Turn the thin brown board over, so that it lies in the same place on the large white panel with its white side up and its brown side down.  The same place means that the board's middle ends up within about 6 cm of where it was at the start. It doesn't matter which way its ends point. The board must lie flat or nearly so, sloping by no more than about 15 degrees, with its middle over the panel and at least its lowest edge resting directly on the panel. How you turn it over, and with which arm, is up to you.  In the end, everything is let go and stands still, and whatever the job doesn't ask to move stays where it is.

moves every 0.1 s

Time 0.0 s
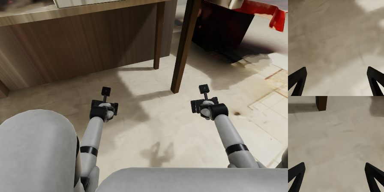C546 R581655387512565575598479503089e573604268 L446658385487567573598519499089e455605267

R500493495502501501500 L501499491499500499500
R501485489503502501500 L506495484499500498500
R500479482504503502493 L507493473499500497500
R503478477504504503493 L506494466498500496500
R502481479503504503500 L504495468498500496500
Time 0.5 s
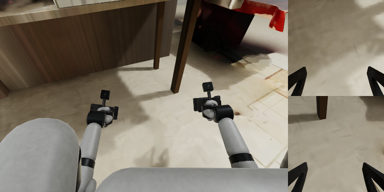C546 R580644382512559580599483498082e573607260 L448655374491569572599515499089e455608257

R502481479503503503495e488510476 L505495468498500496500e505508470
R501477478505503503495e485510474 L507493466498500496500e507507468
R500475477505504503500 L507493464498500496500
R500487483502503502500 L507497476498500497500
R503484484503503502494 L506496476498501497500
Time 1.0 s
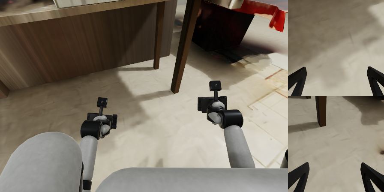C546 R579632373512552584599487493075e568610250 L450653359494572569600510499089e456610243

R502477482504503503494 L507492471498501497500
R500472479505503504500 L507490465498500496500
R501485486503502503500e487504488 L507496476498500497500
R501484486502502502494e487503490 L506492479499500497500
R501477484503503503494 L507487476499501497500
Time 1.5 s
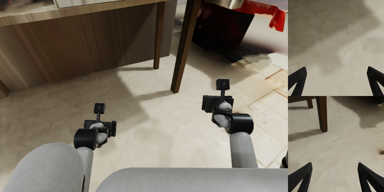C546 R578620366512546588599494490066e566611243 L451649346496574567600505499089e456610233

R501466484505503503500 L508484471499501497500
R502482490502502502500 L506493481
R503476492502499499494 L506485481498500497500
R502479493502501500494 L505486488
R506468497505499498500 L501477481e458455488
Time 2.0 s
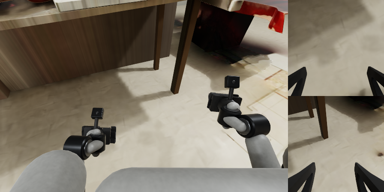C546 R583606361512541591599499487058e585602239 L459641336500576565600501500089e455601226

R502474496503500500500 L503483487e476459489
R500484491499501499500 L500490492
R501474496502500500494 L503479493499501499500
R499474496501500501494 L506480493
R499482495499501500500 L504485498e517479494
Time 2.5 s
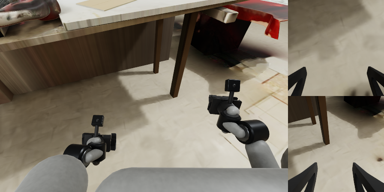C546 R579611356512538592599500487052e582606231 L455651328499577564600502499089e447602218

R501472498502500500500 L503480493e521479489
R500475496501500500500 L506482492
R500483494499501499500 L505486497
R501474499501500499495 L503480497
R500474497500501499495 L504481498e511475496
